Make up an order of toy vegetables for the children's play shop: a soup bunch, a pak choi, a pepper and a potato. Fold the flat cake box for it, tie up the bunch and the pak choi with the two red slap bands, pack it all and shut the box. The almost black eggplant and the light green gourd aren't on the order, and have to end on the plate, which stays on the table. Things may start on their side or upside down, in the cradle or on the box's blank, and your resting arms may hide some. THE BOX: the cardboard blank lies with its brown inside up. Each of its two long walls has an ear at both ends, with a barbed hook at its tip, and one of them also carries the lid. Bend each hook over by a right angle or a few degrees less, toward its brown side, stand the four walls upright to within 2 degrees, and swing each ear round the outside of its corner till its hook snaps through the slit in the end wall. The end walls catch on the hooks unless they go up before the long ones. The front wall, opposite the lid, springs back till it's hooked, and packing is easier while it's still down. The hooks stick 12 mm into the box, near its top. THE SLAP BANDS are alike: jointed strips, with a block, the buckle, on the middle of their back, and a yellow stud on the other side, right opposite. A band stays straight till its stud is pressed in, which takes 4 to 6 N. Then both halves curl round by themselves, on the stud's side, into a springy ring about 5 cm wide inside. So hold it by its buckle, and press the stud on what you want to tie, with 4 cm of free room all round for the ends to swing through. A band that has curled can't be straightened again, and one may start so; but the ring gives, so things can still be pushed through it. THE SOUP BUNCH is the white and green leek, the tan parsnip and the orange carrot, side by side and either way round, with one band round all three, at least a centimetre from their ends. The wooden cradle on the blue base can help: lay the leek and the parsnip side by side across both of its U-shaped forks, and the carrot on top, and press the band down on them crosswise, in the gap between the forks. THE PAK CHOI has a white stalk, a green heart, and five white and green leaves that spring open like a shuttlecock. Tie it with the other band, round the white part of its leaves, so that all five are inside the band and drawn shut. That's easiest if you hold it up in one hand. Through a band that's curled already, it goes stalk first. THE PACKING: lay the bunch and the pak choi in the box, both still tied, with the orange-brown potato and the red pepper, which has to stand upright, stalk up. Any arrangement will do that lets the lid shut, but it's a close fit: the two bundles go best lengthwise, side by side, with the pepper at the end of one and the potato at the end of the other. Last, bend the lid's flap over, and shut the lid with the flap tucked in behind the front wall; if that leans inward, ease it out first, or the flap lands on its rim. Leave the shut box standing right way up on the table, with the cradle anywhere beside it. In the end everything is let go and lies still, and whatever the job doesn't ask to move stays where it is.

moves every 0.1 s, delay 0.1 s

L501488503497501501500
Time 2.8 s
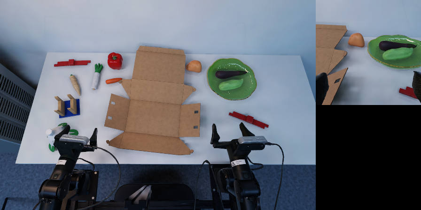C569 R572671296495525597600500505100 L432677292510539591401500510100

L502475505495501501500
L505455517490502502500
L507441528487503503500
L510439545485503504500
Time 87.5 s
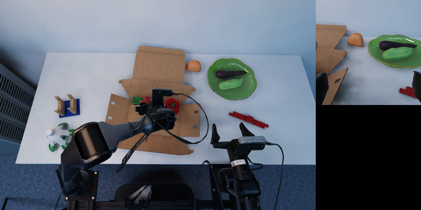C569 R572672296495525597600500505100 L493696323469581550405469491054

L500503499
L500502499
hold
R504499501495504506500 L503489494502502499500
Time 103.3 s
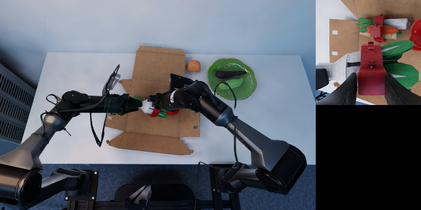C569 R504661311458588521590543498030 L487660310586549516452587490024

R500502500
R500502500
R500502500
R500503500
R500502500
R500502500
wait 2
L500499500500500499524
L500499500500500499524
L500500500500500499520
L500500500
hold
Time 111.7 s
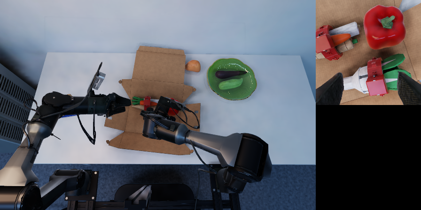C569 R510681312511592537587509452066 L477654307584550519451586491047

R522491571489534525508
R527494574491533525510
R529496575492532525507
R534502573492530524509
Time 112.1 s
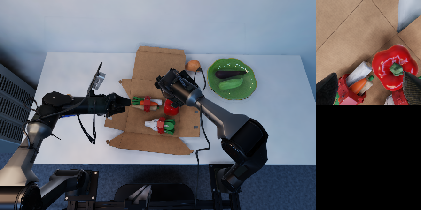C569 R520680336500597523557519420079 L477654307584550519451586491047

R537507571493528523506
R544510566494526521508
R549512562496525520506
R556511557498523519508
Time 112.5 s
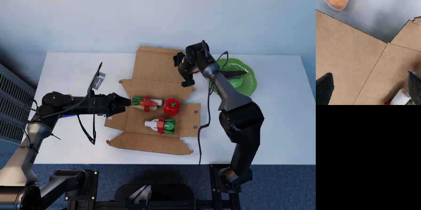C569 R534683360485597519523522405089 L477654307584550519451586491047

R560509554499522519505
R557508547501519518507
R553508541502517516505
R531512528503511511500
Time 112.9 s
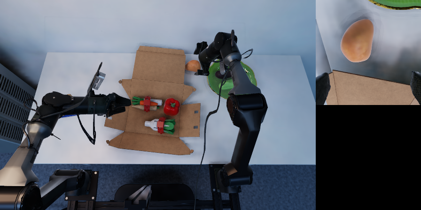C569 R555688376473594523495522403098 L477654307584550519451586491047

R512516519502506507500
R500511511502502504500
R494503509503501503500
R494496507504500502500
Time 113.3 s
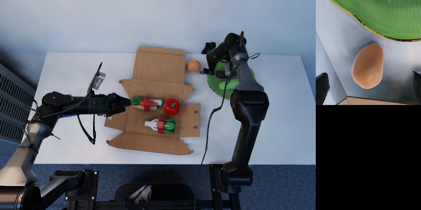C569 R560694379471593522488519403098 L477654307584550519451586491047

R495493507504500502500
R495494506504500502500
R495494506504500502500
R495494506504500502500
R495494505504500502500
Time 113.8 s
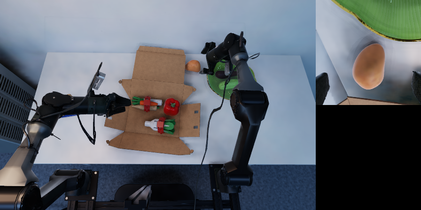C569 R559694379470593523488520403098 L477654307584550519451586491047

R495494505503500502500
R495495504503500502500
R495494504503500502500
R495494504503500502500
R495495504503500502500
R495495504503500502500
R495495504503500501500
R495495504503500501500
R495495504503500502500
R496495504503500502500
R496495504503500501500
R495495504503500501500
R495495504503500501500
R496495504503500502500
R497495504503500502500
R497495504503500501500
R495495504503500501500
R490505507502499501500
R485515510501498502500
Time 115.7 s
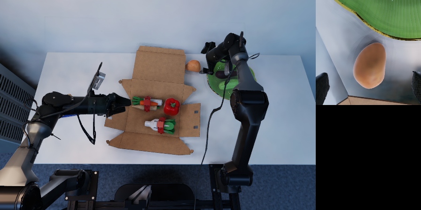C569 R559694379470592523488520403098 L477654307584550519451586491047

R482523512500498502492
R480526512499498501492
R482521512500499501495
R485516511500499502500
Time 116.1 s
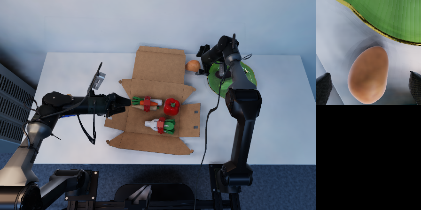C569 R554704382469593519491517402091 L477654307584550519451586491047

R489511509
R491509507
R493503505
R494499505
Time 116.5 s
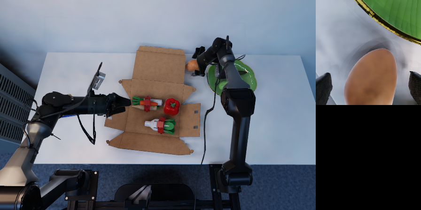C569 R552709383469593517492516402091 L477654307584550519451586491047

R495496505502500501460
R496495505502500501460
R496495504502500501460
R496496503502500501460
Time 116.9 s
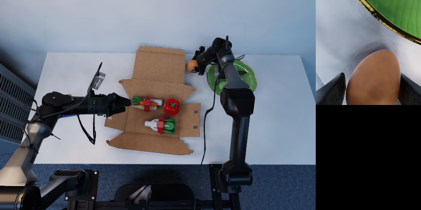C569 R552708384469593518492517402049 L477654307584550519451586491047

R496497502501500501460
R497497502501500501460
R497496502501500501460
R497496502501500501460
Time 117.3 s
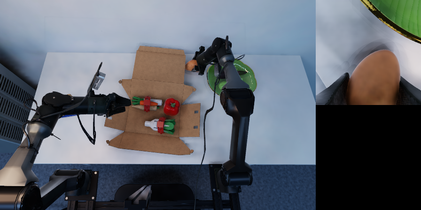C569 R552708384469593518492517402047 L477654307584550519451586491047

R496492502502500501490
R496487502503500501490
R496477502505500501490
R497467502507501501490
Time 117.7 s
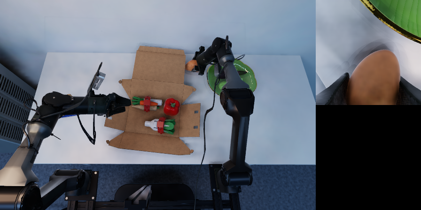C569 R552708383468593518492516402047 L477654307584550519451586491047

R497462504508501501490
R497463504508500501490
R497474504506500501490
R497484503504500501490
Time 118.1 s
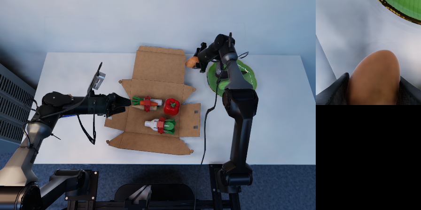C569 R551699384468592523492521403047 L477654307584550519451586491047

R497490502
R496491502
R496491502
R497491502
R497491502
R497491502
R497491502
R497491502
R496491502
R496491502
R497491502
R497491502
R497491502
R497491502
R497491502
R497491502
R497491502
R496491502
R496491502
R497492502
R498493502
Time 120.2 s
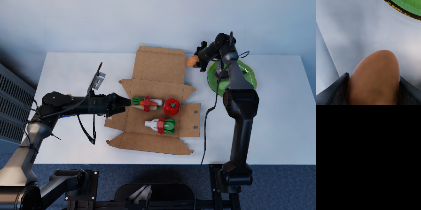C569 R551698384468592523493522403047 L477654307584550519451586491047

R498493502
R498494502
R498495502
R498495502
R498495502
R495484501504501502490 L496505511501500503500
R493474500506500502490 L491510522503500506500
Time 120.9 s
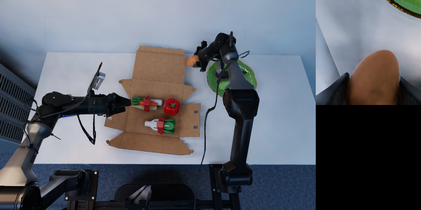C569 R551697383468592523493522403047 L477654308584550519450586491047

R471471491506495503490 L482522540505501511489
R449472483505490503490 L474532552506502515489
R430480472504485503490 L467542560507504518485
R422486466503482502490 L463548562507505519490
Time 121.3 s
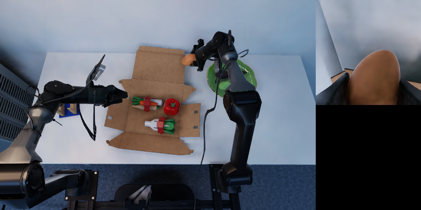C569 R539690378465591524500525403047 L470662322577560520439579496033

R423490460502481502490 L460553559507507520485
R427491457502481502490 L459556555506507519490
R432492451502481502490 L463561552506509519486
R434492448502481503490 L467564551506509519491
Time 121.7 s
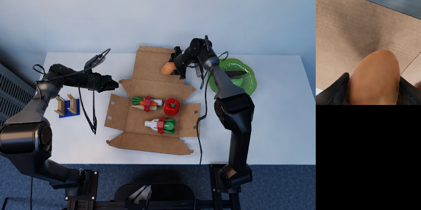C569 R515688362460591515522525406047 L458680341565574518424565505015

R439492444502481503490 L482563546506510518492
R441492441502481503490 L495561542505509517500
R446492436501481502490 L505548531505508513492
R449493433501481502490 L510537522504507510500
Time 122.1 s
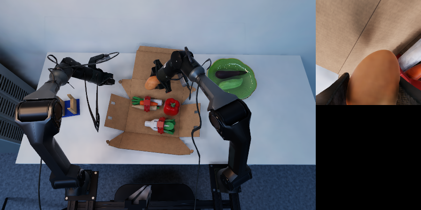C569 R496687342457590505542525413047 L453700355553584516415550515000

R455494430501480502490 L507520511503505506500
R459496427502480503490 L504509506502503504500
R467506432502482503490 L502503503
R472515438501484503490 L501502502
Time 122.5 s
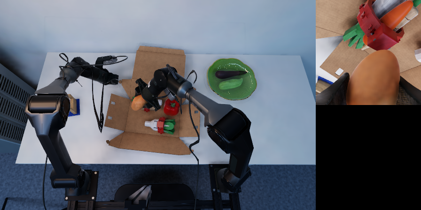C569 R483686317457590495561525425047 L454704357549586516413546519000

R482530462499490501490 L501502501
R490540483497495498490 L502503500
R496538499497499497490 L502503500
R498536502496501496490 L502503500
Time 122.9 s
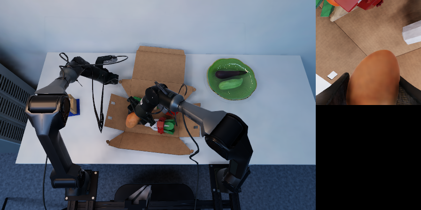C569 R479696307459591489569522431047 L454704358549586516413546520000

R498528501496501497490 L502503500
R498523501497501498490 L502503500
R497517503498501499490 L501502500
R496514504 L501502500
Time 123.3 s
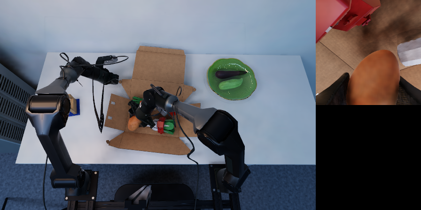C569 R480705306464592485570516430047 L455704357549586516413546520000

R496509504 L501502500
R496505504
R496502503500501501524 L501502500
R497502503499501501524
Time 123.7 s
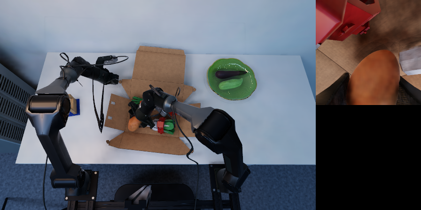C569 R480706307464592485570516430049 L455704357549586516413546520000

R497502503499501501521
R497502503
R497502503
R498502503
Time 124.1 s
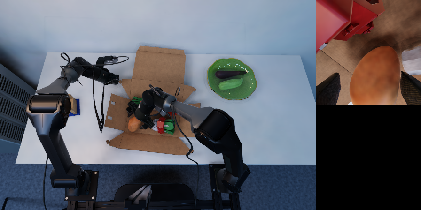C569 R479706307464592485570516430070 L455705357549586516413545520000

R498502502
R498502502
R498502502
R498502502
R498502502
R498502502
R499501503
R500501502
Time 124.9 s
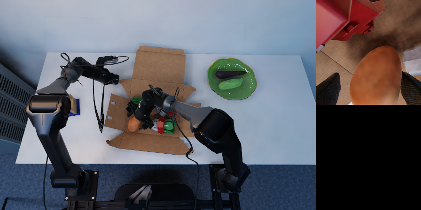C569 R479707307464592484569515429070 L455705357549586516413545520000

R500500502
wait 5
R503490502
R506479503
R511465505
R515453505
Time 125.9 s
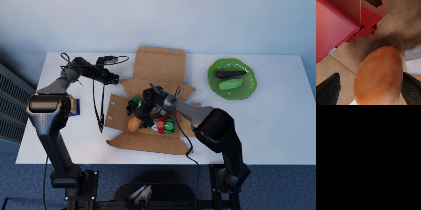C569 R480703308463591484569516429070 L455705357549586516413545520000

R525451513503498501496
R534455520505496502500
R548459528508493504491
R557461533511491506493
